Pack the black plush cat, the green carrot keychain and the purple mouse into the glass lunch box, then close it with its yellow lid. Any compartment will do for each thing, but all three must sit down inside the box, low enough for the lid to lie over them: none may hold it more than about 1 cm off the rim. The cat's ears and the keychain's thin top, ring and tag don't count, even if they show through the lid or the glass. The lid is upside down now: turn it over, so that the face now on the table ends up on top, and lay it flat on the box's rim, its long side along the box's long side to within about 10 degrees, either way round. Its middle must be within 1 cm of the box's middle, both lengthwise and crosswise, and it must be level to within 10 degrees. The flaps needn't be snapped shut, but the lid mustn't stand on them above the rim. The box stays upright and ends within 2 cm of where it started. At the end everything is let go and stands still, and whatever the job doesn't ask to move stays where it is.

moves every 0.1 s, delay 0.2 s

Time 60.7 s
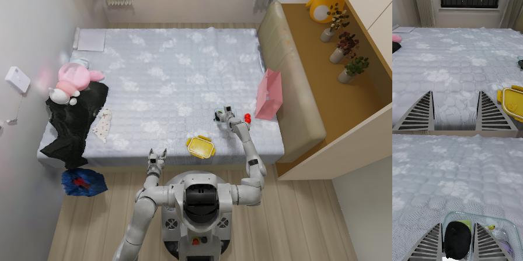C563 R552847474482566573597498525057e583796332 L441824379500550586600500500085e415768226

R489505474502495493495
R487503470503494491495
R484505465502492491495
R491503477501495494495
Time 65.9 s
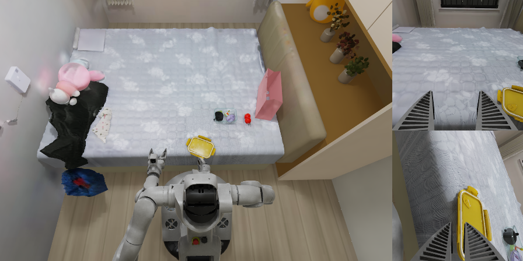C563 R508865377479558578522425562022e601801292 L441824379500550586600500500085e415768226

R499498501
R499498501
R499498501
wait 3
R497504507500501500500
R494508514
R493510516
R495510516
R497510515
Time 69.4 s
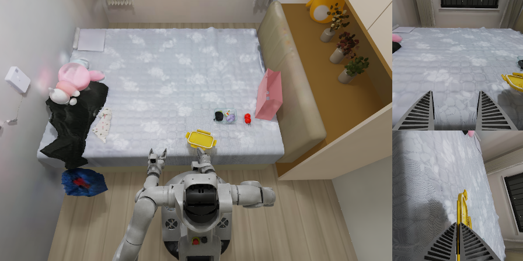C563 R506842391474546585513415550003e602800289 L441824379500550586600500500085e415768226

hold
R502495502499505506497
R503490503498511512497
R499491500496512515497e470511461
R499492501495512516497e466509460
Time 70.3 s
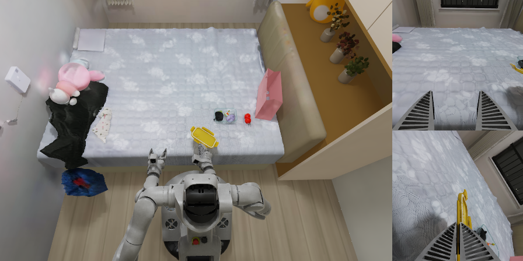C563 R510835397483545588546425547003e586805273 L441824379500550586600500500085e415768226

R505491516497512516497
R507490520498512516497
R509488523499513517497
R510487525499513517497e450497498
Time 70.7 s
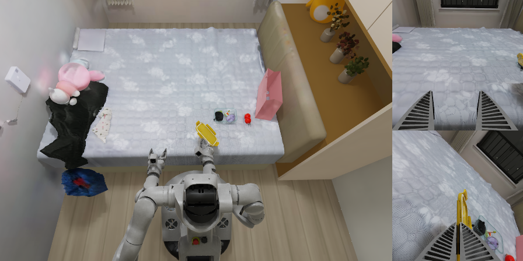C563 R514829405490545589569439539003e570806265 L441824379500550586600500500085e415768226

R511487527500512516497e449495504
R511487528500512515497
R504493517500507510497
R505490520501507510497
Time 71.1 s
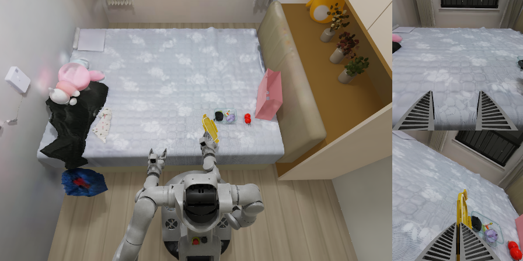C563 R521824417497544590587456524003e552805265 L441824379500550586600500500085e415768226

R511488527501509513497
R507488522501507510497e470493516
R506487523501507510497e471492518
R511487529501510512497
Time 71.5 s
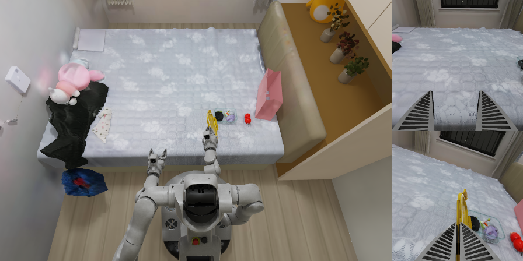C563 R525822424501545589594469515003e541804270 L441824379500550586600500500085e415768226

R507487524502508510497
R506486525503507511497
R511487529503509512497e485494530
R507486525502507510497e493498528
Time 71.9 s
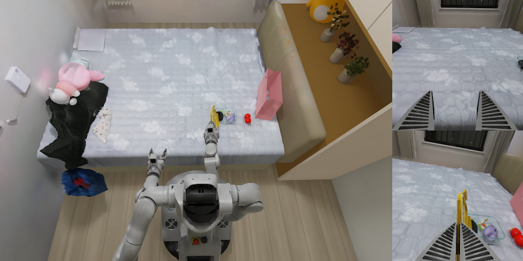C563 R530818435506545589599483502003e529800278 L441824379500550586600500500085e415768226

R510487526502507509497
R513488531503510512497
R507488526503508510497
R507489526503507510497
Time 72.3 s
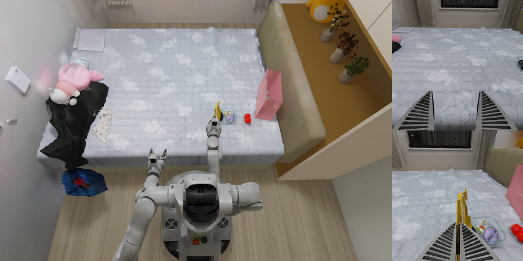C563 R536815443510545589599495491003e525798287 L441824379500550586600500500085e415768226

R512491531504509512497
R511490526504508509497
R510490526504508509497
R513492531504510512497e507498530
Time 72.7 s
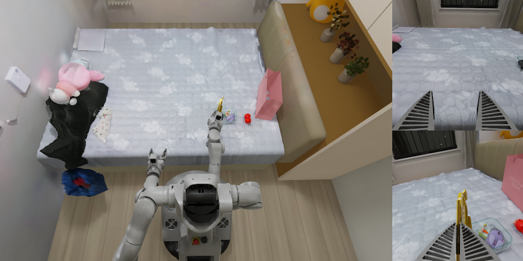C563 R541813455515544588596513477003e523796299 L441824379500550586600500500085e415768226

R510491525503507509497
R512491525504508508497
R513494530505510512497
R507494523504507509497
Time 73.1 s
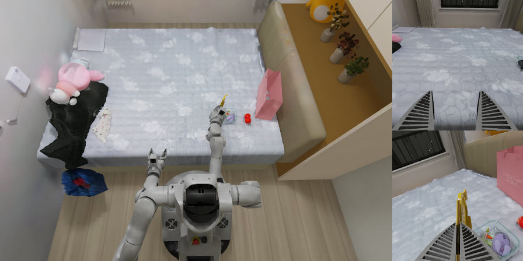C563 R547812465520544588590527466003e524795309 L441824379500550586600500500085e415768226

R508492523504508509497
R512495529505511513497e507492527
R515493533506512514497e507490530
R517492532506513514497
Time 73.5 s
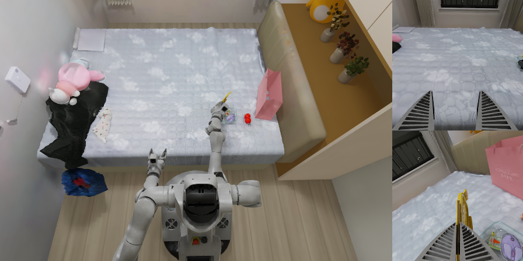C563 R552812475525543586580542456003e524792317 L441824379500550586600500500085e415768226

R515491530507513514497
R510491529507512514497e504485527
R510493525507512514497
R513493522507512512497
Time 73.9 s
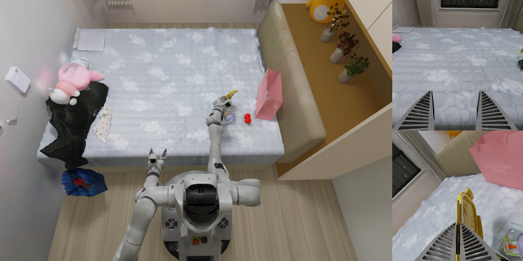C563 R558812486532543584560559447003e525787328 L441824379500550586600500500085e415768226

R503493515505507509497
R502493513505507508497e508493514
R504496512505508509497e509493515
R509496511505508507497
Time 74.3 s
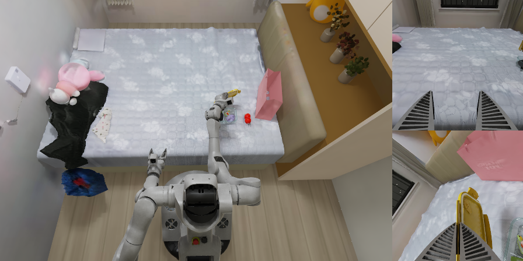C563 R562811493537543582542571444003e526781336 L441824379500550586600500500085e415768226

R504495508503505504497
R501497506503505505497
R501498506504506507497e507495510
R500498507505506507497e509496510
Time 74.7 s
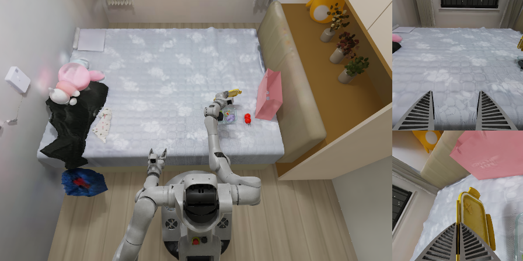C563 R565811496542542580530577444003e528778341 L441824379500550586600500500085e415768226

R510497506504506505497
R504495505503504504497
R502496504505507507497
R500499504507511511497e498477516
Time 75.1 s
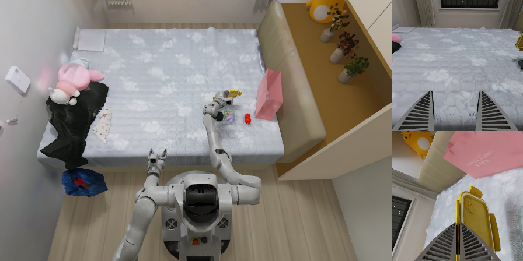C563 R566812498544542579519582446003e529775345 L441824379500550586600500500085e415768226

R497497504505507508497e502486512
R506491503503503501497
R504495502
R500498501
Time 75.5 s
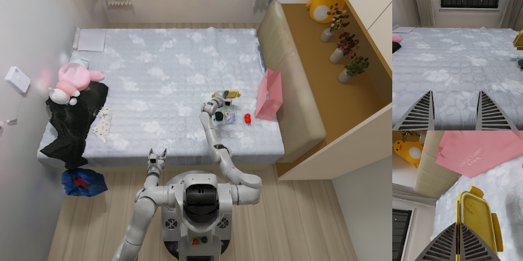C563 R566813498547543577505586449003e529770349 L441824379500550586600500500085e415768226

R499498501
R499498501
R500498501
R500498501
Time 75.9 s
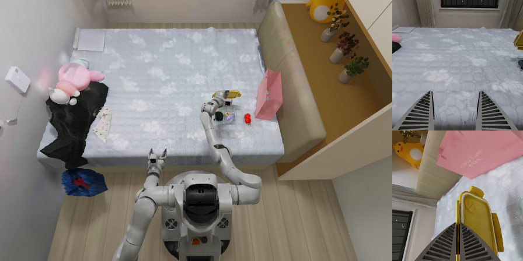C563 R566812498548542577505586450003e529770349 L441824379500550586600500500085e415768226

R500498501
R499498501
R499498501
R500498501
R500498501
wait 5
R500511494503500500497
R500523487506500500497
R499537479506501500497
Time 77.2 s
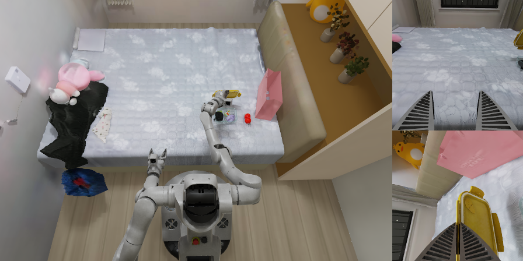C563 R566811499548541578505587451003e529771348 L441824379500550586600500500085e415768226

R499539477507501500497
R499531482505500501497e506523482
R501525474503500501497e509532473
R509515466504501499497
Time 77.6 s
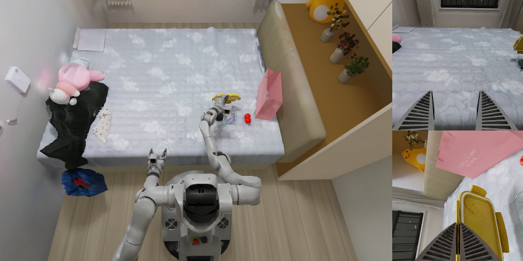C563 R565821493547532582504592461003e528779340 L441824379500550586600500500085e415768226

R505517470503501500497
R502517470503501500497
R501514466505501500497e512527466
R501515470503500500497e515524471
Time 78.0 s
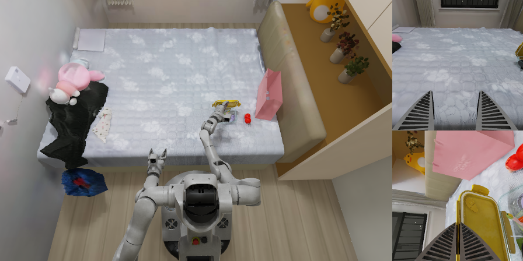C563 R567825483548527584504594468003e531790329 L441824379500550586600500500085e415768226

R511517470504501498497
R504518468506501500497
R501518475
R499519478503500500497e508510482
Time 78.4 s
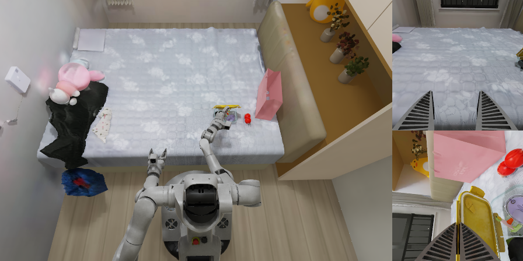C563 R567829472548519586504597476003e534798318 L441824379500550586600500500085e415768226

R499520476506500500497e508510481
R507526473505501499497
R503529475505500499497
R501530479504500500497
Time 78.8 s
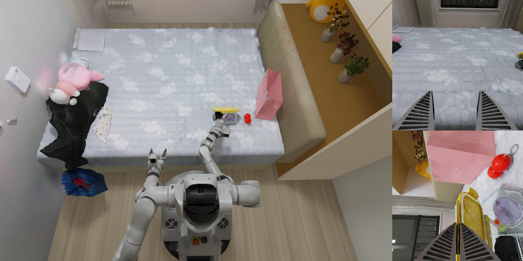C563 R567835463548513587503599483003e535801310 L441824379500550586600500500085e415768226

R498530481502500501497
R498519489501500501514e502502497
R499510495500500500509e504502499
R503501499500500499506
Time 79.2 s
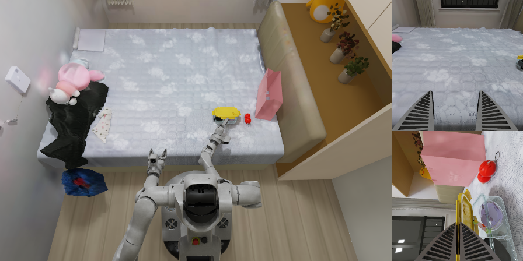C563 R568845455548508587503599490004e535802306 L441824379500550586600500500085e415768226

hold
hold
R500502499
R500509496499500500506
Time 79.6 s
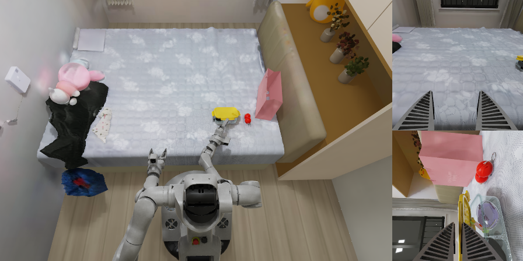C563 R568845455548507587503599490012e536802306 L441824379500550586600500500085e415768226

R499516493499500500506
R500523493499500500509
R500524494500500500507
R499522497500500500510
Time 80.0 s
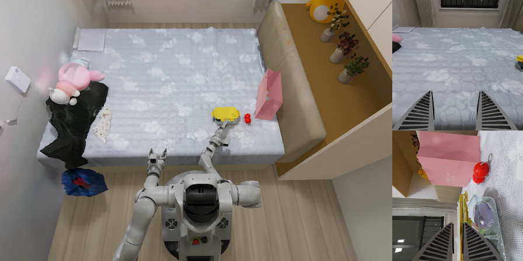C563 R568849453548507587504599490018e535802307 L441824379500550586600500500085e415768226

R498521499500500501507e501496514
R498512500e502499508
R501500502
R498499490497500501500
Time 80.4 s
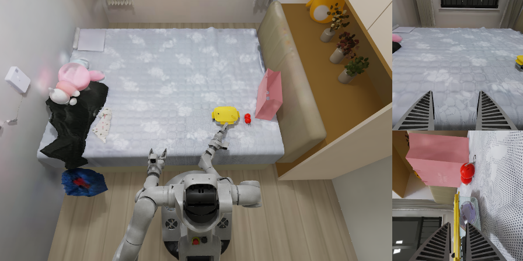C563 R568858451548508587502599489028e534801311 L441824379500550586600500500085e415768226

R495499478495500502500
R496493469492500504540
R496487467490501505540
R501469473490501505522
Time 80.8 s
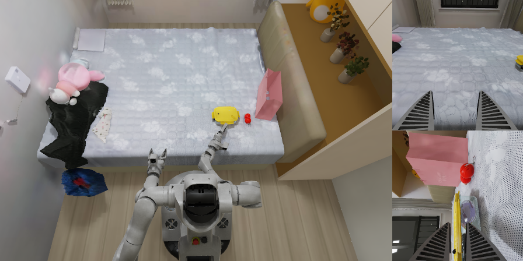C563 R565857448547513587500599485038e537803303 L441824379500550586600500500085e415768226

R503457481490501506500
R504455486491501505500
R502460488492501505500
R502477493496501503500e498499494
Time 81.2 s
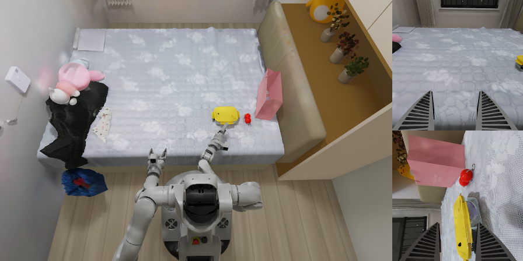C563 R564845439546529584494595470068e545808291 L441824379500550586600500500085e415768226

R501491500e492498494
R499502498
hold
R502500499
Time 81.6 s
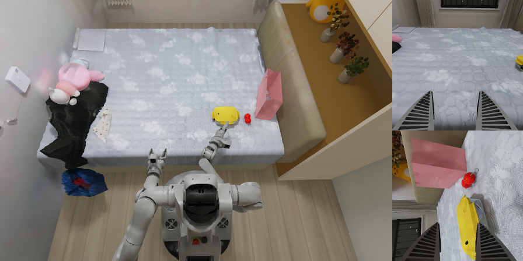C563 R564837437545535582490593465068e547808289 L441824379500550586600500500085e415768226

R502500499
R502500499
R502500499
R502500500
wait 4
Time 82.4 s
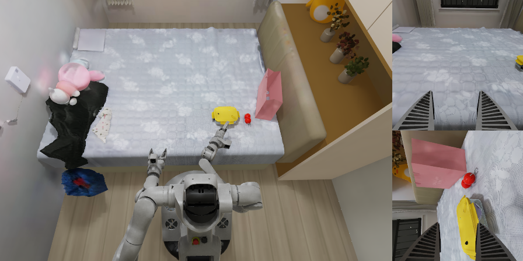C563 R564837437545535582490593465069e546808289 L441824379500550586600500500085e415768226

hold
hold
hold
hold
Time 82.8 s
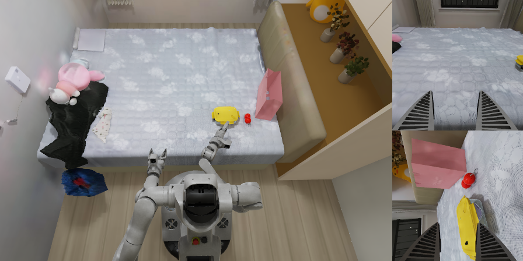C563 R564837437545535582490593465069e546808289 L441824379500550586600500500085e415768226

hold
hold
hold
hold
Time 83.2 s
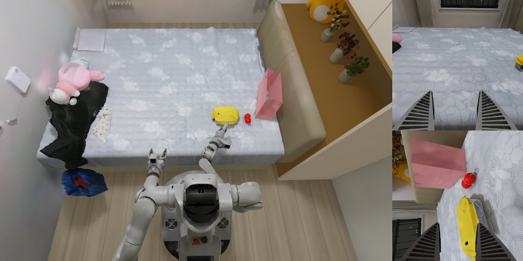C563 R564837437545535582490593465069e546808289 L441824379500550586600500500085e415768226

hold
hold
hold
hold
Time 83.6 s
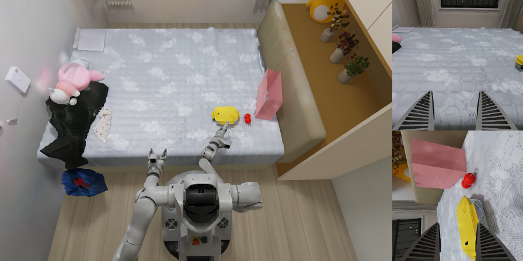C563 R564837437545535582490593465069e546808289 L441824379500550586600500500085e415768226

done
